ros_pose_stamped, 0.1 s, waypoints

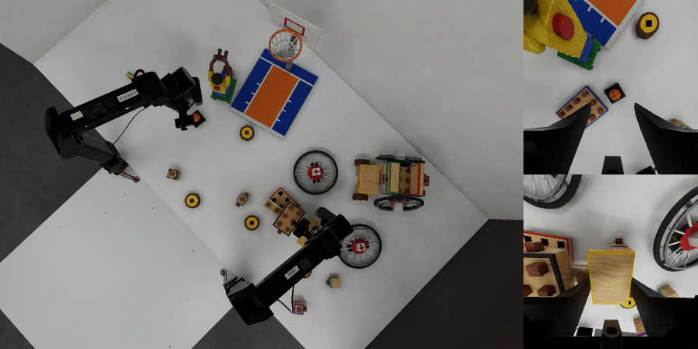R 306 -353 71, -1 0 -100, 16 -99 0, 63. L 316 224 111, 20 -13 -97, -59 -81 -1, 69. Camera 244 -179 1233, 8 7 -99, 71 -70 0
right_pose: {position: {x: 0.3055, y: -0.3525, z: 0.0710}, orientation: {x: -0.997, y: -0.082, z: 0.003, w: 0.002}}
right_gripper: {position: 0.0632}
left_pose: {position: {x: 0.3157, y: 0.2235, z: 0.1109}, orientation: {x: 0.944, y: -0.307, z: 0.115, w: 0.032}}
left_gripper: {position: 0.0690}

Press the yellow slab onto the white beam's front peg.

right_pose: {position: {x: 0.3054, y: -0.3525, z: 0.0658}, orientation: {x: -0.996, y: -0.084, z: 0.007, w: 0.000}}
right_gripper: {position: 0.0218}
left_pose: {position: {x: 0.3158, y: 0.2244, z: 0.1109}, orientation: {x: 0.944, y: -0.309, z: 0.115, w: 0.034}}
left_gripper: {position: 0.0683}
